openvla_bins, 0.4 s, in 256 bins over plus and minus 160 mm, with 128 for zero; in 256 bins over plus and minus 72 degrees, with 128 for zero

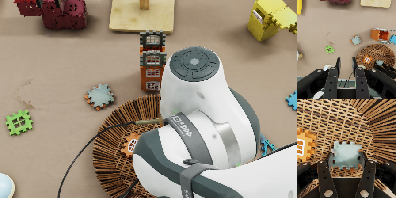R 61 124 900, 0 51 86, 99 9 -5, 54. L -170 -169 745, 0 50 86, 100 -1 1, 28. Camera 867, 0 -51 -86

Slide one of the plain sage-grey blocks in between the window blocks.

124 105 93 129 116 124 41 160 157 112 128 128 128 82
